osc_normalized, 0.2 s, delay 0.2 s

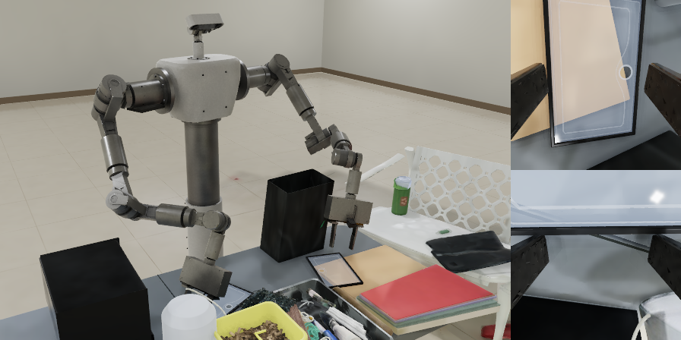R 505 -426 20, 10 -48 -87, 98 20 0, 78. L 640 149 123, 9 -32 -94, -46 -86 24, 73. Camera 1660 -1196 1020, -70 63 -34, 67 74 0

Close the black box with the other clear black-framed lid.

[-0.063, 0.211, -0.008, 0.233, 0.019, -0.132, -0.65, -0.128, -0.193, -0.051, 0.014, 0.038, 0.086, -0.44]
